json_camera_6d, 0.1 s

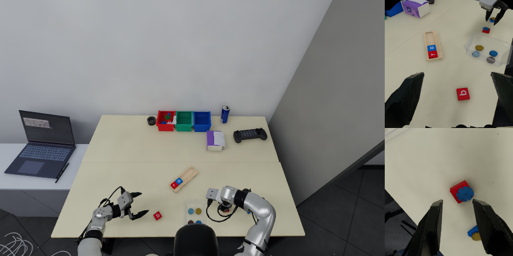R 152 380 947, 0 64 77, 38 -71 59, 36. L -218 328 859, 79 -7 61, 51 64 -58, 83. Camera 1029, 0 -65 -76
{"right": {"position": [0.152, 0.380, 0.947], "rotation": [-0.926, -0.291, 0.239, 0.377, -0.715, 0.589], "gripper": 0.036}, "left": {"position": [-0.218, 0.328, 0.859], "rotation": [0.352, -0.766, -0.537, 0.506, 0.639, -0.580], "gripper": 0.083}}

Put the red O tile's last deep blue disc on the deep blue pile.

{"right": {"position": [0.166, 0.381, 0.960], "rotation": [-0.929, -0.284, 0.237, 0.370, -0.725, 0.580], "gripper": 0.036}, "left": {"position": [-0.218, 0.328, 0.859], "rotation": [0.352, -0.766, -0.537, 0.506, 0.639, -0.579], "gripper": 0.084}}
